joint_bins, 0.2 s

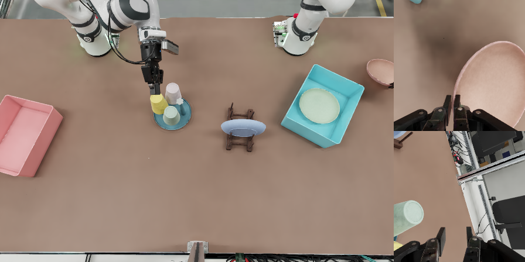R joints 20 -8 34 -146 -103 137 66, 422 -153 252, 90 7 -43, 43 -26 86, 32. L joints -69 -35 113 -128 50 119 108, 292 908 75, -28 0 -96, -96 11 27, 6. Camera 866 22 1032, -34 -2 -94, -1 100 -2

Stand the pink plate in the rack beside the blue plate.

128 128 128 128 128 128 128 94 160 137 86 119 111 131 131 0
